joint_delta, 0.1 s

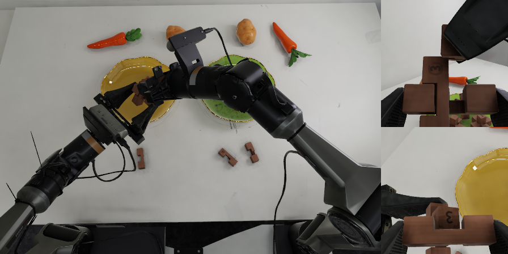R joints 43 94 -93 20 45 4, 307 70 328, 37 69 -62, 62 -68 -38, 60. L joints -14 67 -25 45 -50 -35, 293 101 290, 70 -72 2, -72 -70 0, 61. Camera 0 0 850, 37 -1 -93, -2 -100 0

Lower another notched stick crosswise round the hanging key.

R504501505503495501489 L500500500500500500489
